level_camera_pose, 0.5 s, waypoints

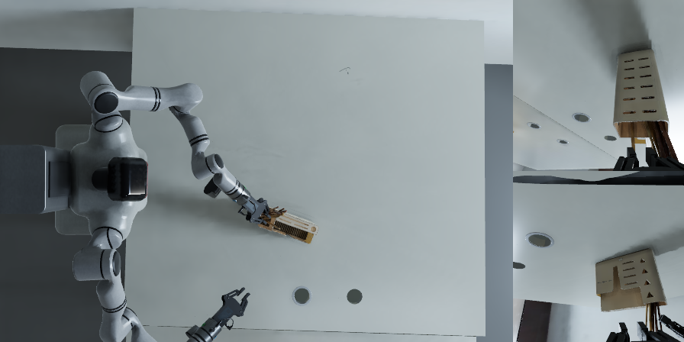R 25 1762 -380, 66 45 60, -67 -1 74, 17. L 97 1792 -135, 55 65 -52, 60 13 79, 17. Camera 1999, 4 100 1, 100 -4 0
R506941155566545560433499574017 L524948216555565448560513579017

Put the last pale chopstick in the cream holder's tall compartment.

R506941155566545560433499574018 L522945219553566447561514578018
